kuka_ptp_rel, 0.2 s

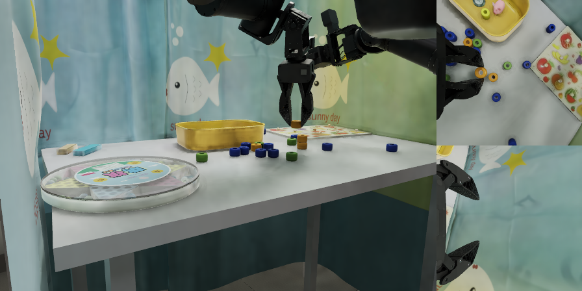R joints -1 -9 -1 -119 -9 41 7, 591 -225 219, 94 15 -29, 16 -99 -1, 92. L joints -59 25 -79 -102 114 67 60, 324 -22 77, 15 -20 -97, -82 -58 -1, 26. Camera -363 626 194, 84 -50 -19, -51 -86 0

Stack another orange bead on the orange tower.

L: PTP_REL {A1 0.12, A2 -0.60, A3 -0.22, A4 0.22, A5 0.22, A6 -0.36, A7 0.56}
L: GRIP(18.2)
